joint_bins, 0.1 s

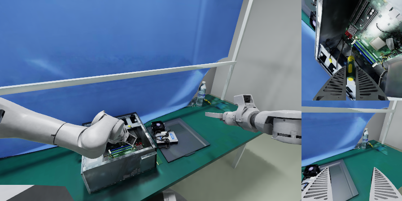R joints -93 -28 28 -141 63 -74 -24, 316 -349 288, 88 2 -47, 1 -100 -2, 119. L joints 3 55 121 -139 49 76 -64, 291 197 162, 67 13 -74, -70 45 -56, 26. Base. Camera -242 24 655, 89 -1 -45, -1 -100 0

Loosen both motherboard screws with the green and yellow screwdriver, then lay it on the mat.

128 128 128 128 128 128 128 252 128 128 127 129 127 127 128 0 128 128 128
